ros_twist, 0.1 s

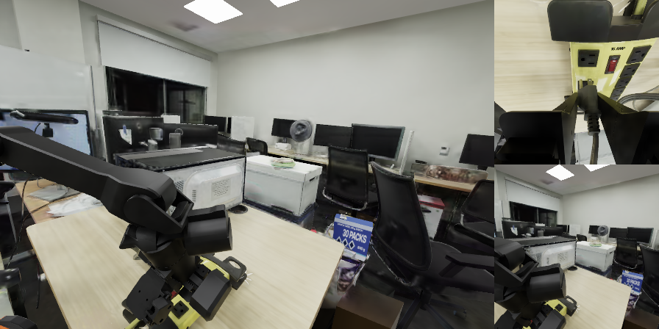R 358 -318 90, 44 14 -89, -5 99 13, 18. Camera 138 -584 431, 80 55 -24, 58 -81 7

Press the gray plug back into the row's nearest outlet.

twist: {linear: {x: -0.071, y: -0.006, z: -0.019}, angular: {x: 0.00, y: 0.00, z: 0.00}}
gripper: {position: 0.000}
